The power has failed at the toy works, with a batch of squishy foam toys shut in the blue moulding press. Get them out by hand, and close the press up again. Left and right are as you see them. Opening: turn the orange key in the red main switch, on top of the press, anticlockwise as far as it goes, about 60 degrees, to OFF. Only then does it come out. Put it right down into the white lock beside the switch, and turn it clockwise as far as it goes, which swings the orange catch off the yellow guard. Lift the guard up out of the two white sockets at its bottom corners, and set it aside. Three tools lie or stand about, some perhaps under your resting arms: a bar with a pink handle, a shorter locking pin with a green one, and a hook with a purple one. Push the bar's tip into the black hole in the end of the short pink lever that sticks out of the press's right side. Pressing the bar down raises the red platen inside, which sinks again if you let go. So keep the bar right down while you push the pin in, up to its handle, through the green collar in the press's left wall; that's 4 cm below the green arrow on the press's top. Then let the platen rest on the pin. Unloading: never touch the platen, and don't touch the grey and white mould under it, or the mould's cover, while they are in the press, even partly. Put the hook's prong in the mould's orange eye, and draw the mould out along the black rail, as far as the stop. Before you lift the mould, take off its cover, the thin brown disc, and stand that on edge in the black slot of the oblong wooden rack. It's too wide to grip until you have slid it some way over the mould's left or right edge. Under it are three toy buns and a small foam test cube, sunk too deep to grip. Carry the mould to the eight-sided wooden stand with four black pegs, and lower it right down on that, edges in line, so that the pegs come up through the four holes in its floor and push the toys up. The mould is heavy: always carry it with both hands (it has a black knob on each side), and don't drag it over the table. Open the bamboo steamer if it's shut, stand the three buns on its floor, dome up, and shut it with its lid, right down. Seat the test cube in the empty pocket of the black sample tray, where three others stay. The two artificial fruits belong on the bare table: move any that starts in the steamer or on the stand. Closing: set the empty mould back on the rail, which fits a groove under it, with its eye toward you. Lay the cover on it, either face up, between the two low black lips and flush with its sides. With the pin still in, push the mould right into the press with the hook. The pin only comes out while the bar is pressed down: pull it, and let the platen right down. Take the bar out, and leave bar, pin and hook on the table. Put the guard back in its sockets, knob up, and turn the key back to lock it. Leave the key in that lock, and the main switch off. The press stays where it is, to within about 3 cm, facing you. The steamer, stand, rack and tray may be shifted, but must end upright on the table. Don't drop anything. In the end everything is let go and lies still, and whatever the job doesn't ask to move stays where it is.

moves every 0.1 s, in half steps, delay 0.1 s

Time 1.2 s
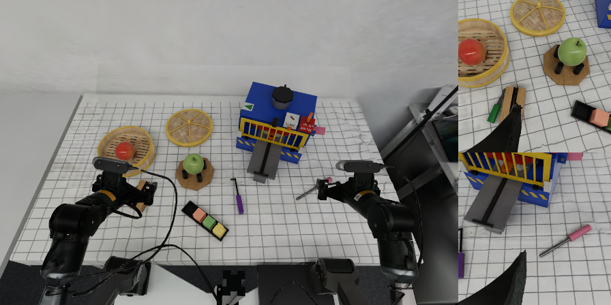C557 R583655325499570571600501500100 L439657325515570570598499480100

R499496502 L503498504
L503500504
L504500502
hold
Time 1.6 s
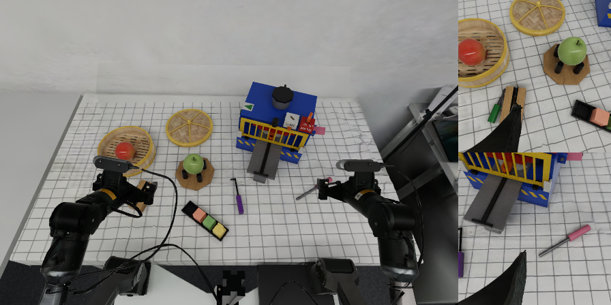C557 R582655325499571571600501501100 L439657325515570569598499480100

hold
hold
hold
hold
